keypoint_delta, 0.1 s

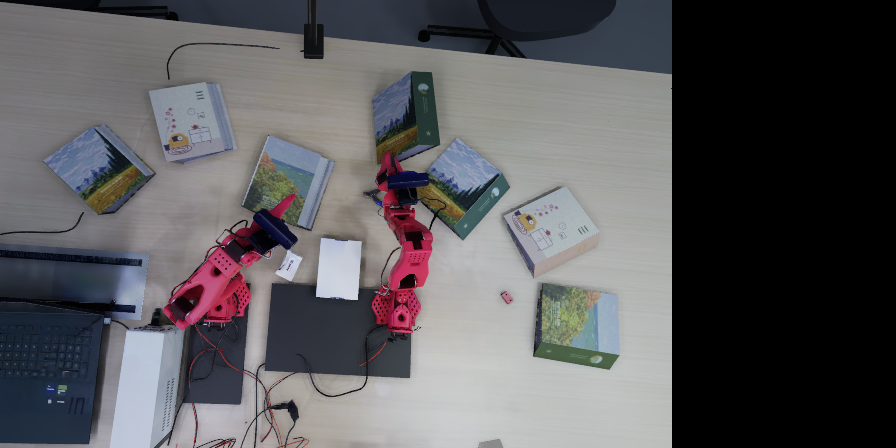R 162 882 318, -6 26 96, 85 52 -9, 3. L -66 831 157, 43 75 50, -42 66 -62, 69. Camera 945, 5 98 17, 100 -5 0

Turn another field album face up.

R536480508533510500530493499 L500500500499503498502496503
